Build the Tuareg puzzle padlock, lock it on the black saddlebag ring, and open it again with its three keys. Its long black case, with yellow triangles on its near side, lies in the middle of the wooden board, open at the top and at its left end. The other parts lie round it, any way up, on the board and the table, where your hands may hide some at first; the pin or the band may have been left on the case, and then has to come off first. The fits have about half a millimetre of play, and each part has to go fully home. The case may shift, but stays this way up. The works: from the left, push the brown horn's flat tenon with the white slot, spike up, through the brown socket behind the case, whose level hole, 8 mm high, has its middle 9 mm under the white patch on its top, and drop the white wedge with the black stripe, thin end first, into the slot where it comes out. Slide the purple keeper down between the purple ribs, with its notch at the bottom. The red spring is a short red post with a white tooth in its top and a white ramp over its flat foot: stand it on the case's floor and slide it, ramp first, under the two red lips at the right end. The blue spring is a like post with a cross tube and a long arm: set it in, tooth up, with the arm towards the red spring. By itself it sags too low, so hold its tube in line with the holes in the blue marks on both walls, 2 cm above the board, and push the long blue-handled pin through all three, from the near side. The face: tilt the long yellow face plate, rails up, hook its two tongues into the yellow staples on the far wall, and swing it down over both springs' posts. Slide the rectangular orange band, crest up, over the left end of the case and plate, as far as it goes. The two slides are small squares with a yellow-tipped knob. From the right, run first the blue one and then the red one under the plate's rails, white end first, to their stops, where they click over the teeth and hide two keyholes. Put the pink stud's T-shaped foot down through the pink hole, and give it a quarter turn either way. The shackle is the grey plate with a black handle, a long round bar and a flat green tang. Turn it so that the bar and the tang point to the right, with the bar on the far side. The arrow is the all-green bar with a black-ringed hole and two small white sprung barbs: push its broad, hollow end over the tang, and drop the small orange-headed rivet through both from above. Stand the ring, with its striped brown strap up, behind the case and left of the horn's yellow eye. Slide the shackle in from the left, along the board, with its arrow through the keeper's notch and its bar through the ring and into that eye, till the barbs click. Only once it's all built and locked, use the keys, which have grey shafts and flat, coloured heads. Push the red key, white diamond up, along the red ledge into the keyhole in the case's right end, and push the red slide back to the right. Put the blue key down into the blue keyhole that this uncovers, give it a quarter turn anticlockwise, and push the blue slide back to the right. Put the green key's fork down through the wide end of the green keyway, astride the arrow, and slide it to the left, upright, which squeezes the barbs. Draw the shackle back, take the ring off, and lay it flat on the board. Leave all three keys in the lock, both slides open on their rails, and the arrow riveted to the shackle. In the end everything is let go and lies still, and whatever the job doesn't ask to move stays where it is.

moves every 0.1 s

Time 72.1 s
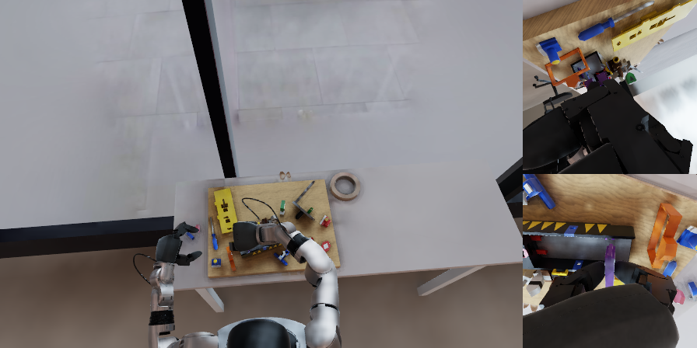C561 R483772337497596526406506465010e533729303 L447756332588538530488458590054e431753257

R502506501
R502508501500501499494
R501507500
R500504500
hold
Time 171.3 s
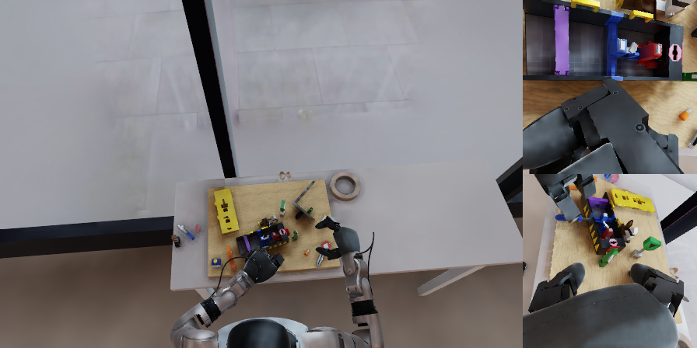C561 R540757334424558529500456590055e563748260 L501783323525590537588463529011e444758271

L498500505
L499500503
hold
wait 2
L499499503
L498499506
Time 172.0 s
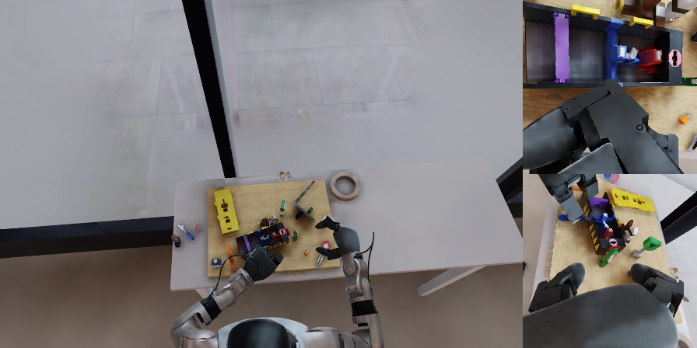C561 R540757334424558529500456590055e563748260 L500783325525590537588463529011e444757272

L498499508
L499500505
L499500502
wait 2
L500499501
L500499502
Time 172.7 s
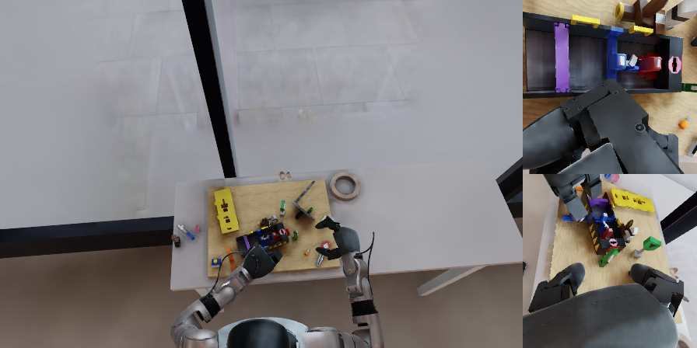C561 R540757334424558529500456590055e563748260 L500783326525590537588463529011e444757273

L500499502
hold
hold
hold
L499500502
L499500503
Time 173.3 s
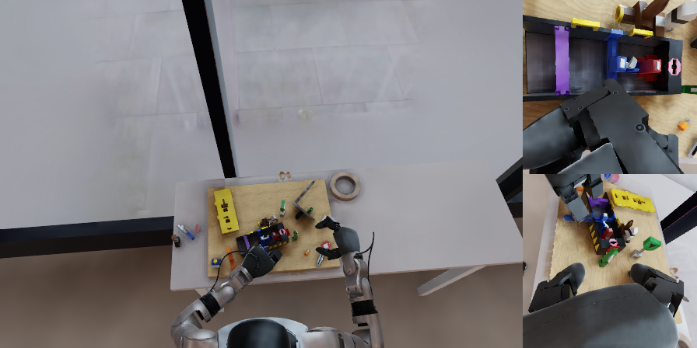C561 R540757334424558529500456590055e563748260 L500783327525590537588463530011e444757273

L500500502
hold
hold
hold
L499499502501501500493
L499499503
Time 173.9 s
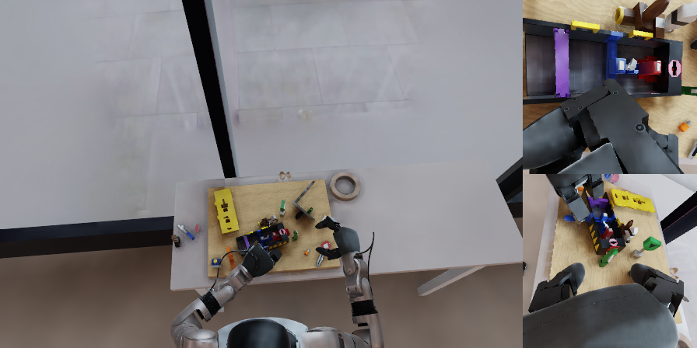C561 R540757334424558529500456590055e563748260 L499783327526589537588463529011e444757273

L499499503
L499499503
L499499503
hold
hold
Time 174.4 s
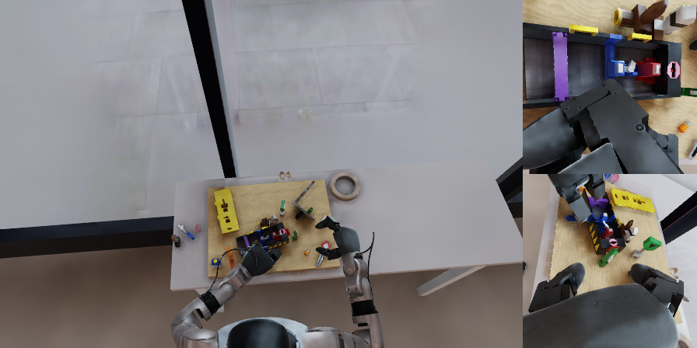C561 R540757334424558529500456590055e563748260 L499783328526589537588463528011e444756274

hold
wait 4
L500499501500499500523
L500499501500499500523
L499499501501499501515
L499500500500500501511
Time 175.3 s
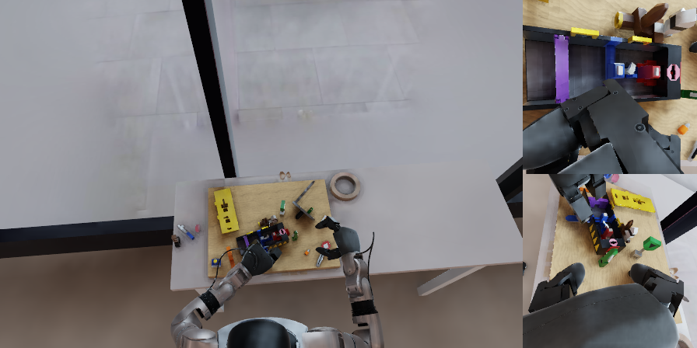C561 R540757334424558529500456590055e563748260 L499782328526589537588463529020e444756274

L500500499500500500508
L501500499500500500507
L501500499500500500506
L500501499500500500505
L500501499500500500505
L500501499500500500505
L496490496500500500505
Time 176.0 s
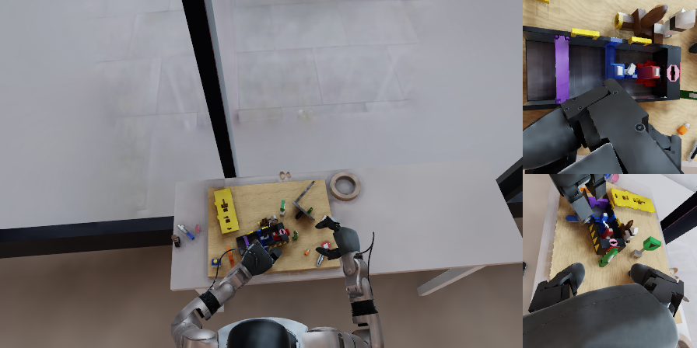C561 R540757334424558529500456590055e563748260 L499782328526589537588463529023e443756274

L492479493
L489466498501501502540
L489460504501501503540
L484473516503501507538
L479487525505501510527
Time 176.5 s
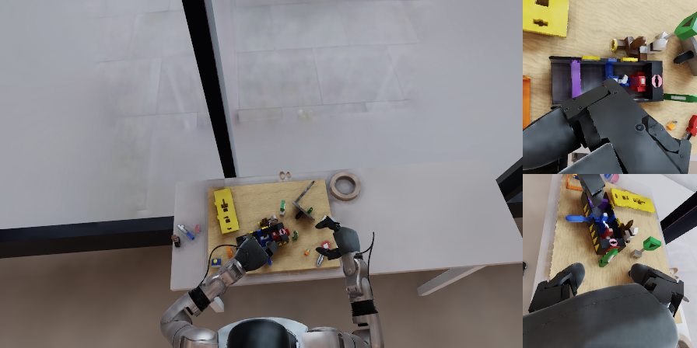C561 R540757334424558529500456590055e563748260 L493770330520589541591468526054e437751276

L477498528505500512519
L475502530505500512513
L474504532505500513509
L474504532505500513507
L473506532506500514506
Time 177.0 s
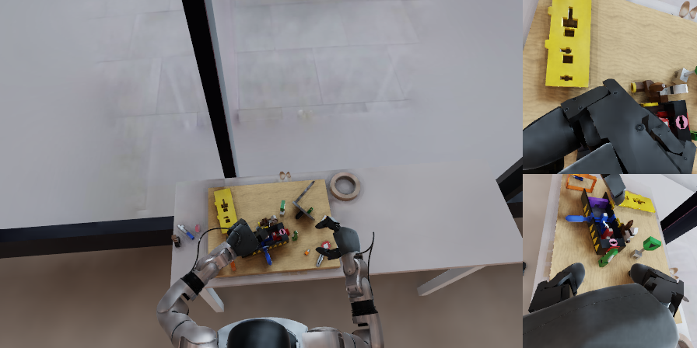C561 R540757334424558529500456590055e563748260 L484771343504588548596484523064e436745283

L473507530506500513506
L474506529505499512505
L480504521503499509505
L485506516503499507505
L488508513503499505505
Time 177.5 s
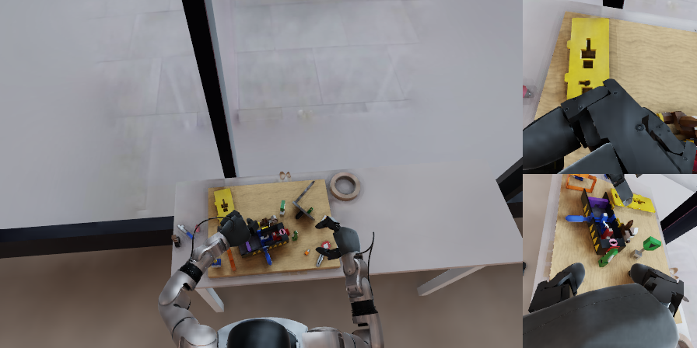C561 R540757334424558529500456590055e563748260 L476774352492585552598497521065e438742287

L490508512503499504505
L490505512503499503505
L491503511502499503505
L492502510502499503500
L493502509502499503500
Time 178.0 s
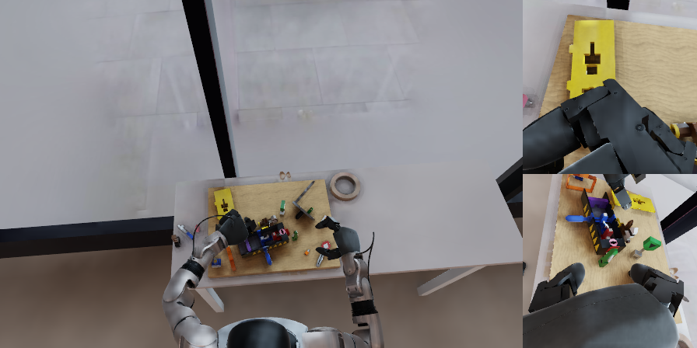C561 R540757334424558529500456590055e563748260 L473778354488583554598501521066e440742289

L493502509502499502500
L493502509503499502500
L494500507502498501500
L495497506
L496495505
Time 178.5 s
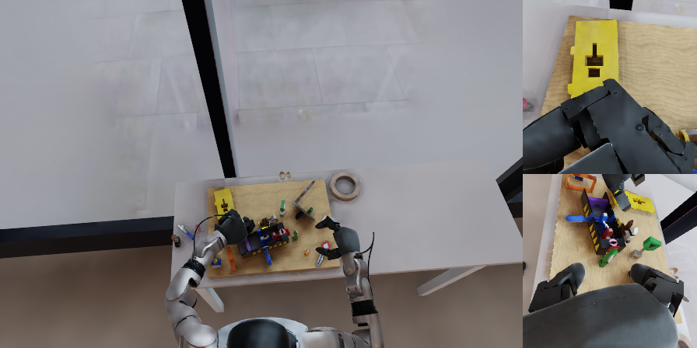C561 R540757334424558529500456590055e563748260 L472780356487583555598502521066e441743290

L497495505
L497495505
L497495505
L498496503
L498498502
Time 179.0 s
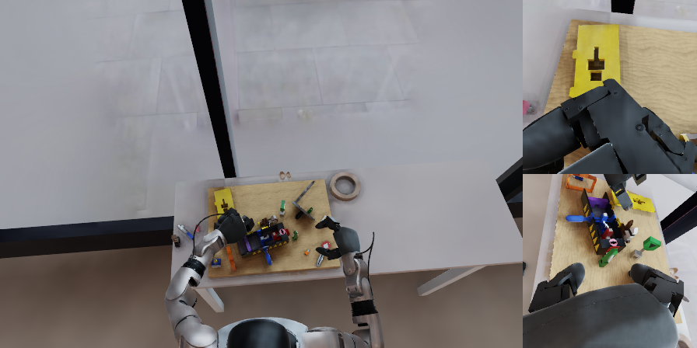C561 R540757334424558529500456590055e563748260 L472780356486582555598502522066e441742290

L499498501
L499499501
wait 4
L497498501
L495497501
L493497501
L493497500
L493497500
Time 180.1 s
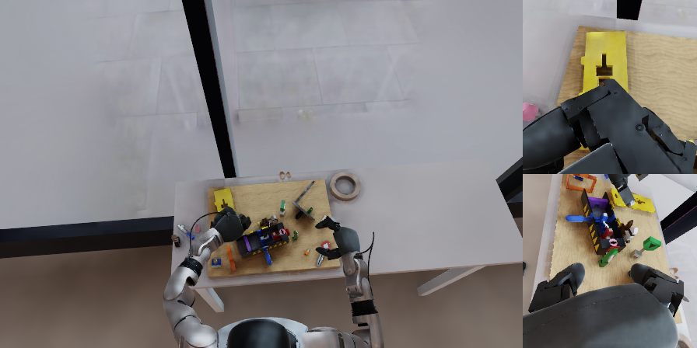C561 R540757334424558529500456590055e563748260 L468778357485582556597503522066e440741290

L495498500
hold
hold
hold
hold
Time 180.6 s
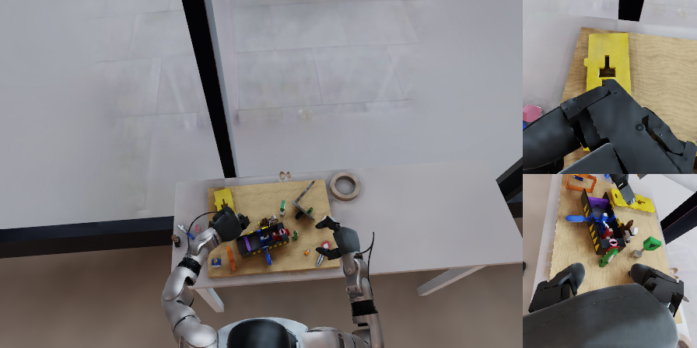C561 R540757334424558529500456590055e563748260 L468777357486582556598502522066e440741290

hold
L500506501
L499511503
L498514504
L497513503
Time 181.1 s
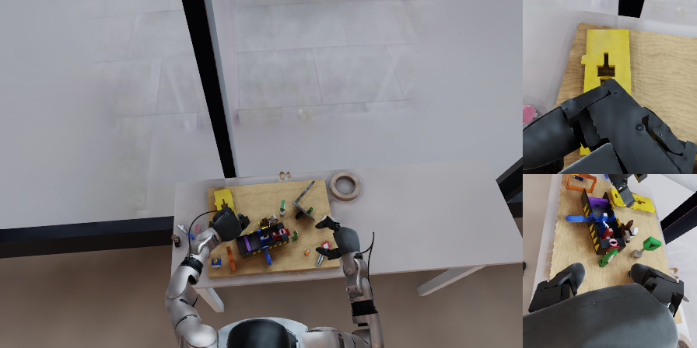C561 R540757334424558529500456590055e563748260 L468780358487583555597500523066e442742291

L498510502
L499508502
L499509502
L499509502
L499509501
